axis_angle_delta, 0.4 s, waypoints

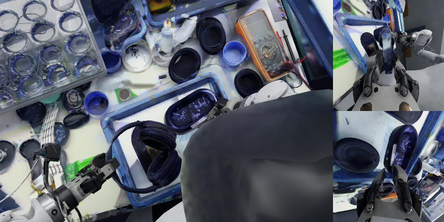R 306 -106 79, 22 38 -90, 81 44 38, 19. L 249 175 167, 42 -86 -31, -20 -42 89, 23. Camera 146 72 1029, 21 -6 -98, -26 -97 0

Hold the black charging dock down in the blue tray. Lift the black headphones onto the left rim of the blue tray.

right position: 0.2 1.7 0.7; rotation: -0.25 0.86 -0.45 12.7; gripper: 2.7
left position: -3.1 1.4 -4.1; rotation: -0.64 0.39 0.66 17.9; gripper: 0.0
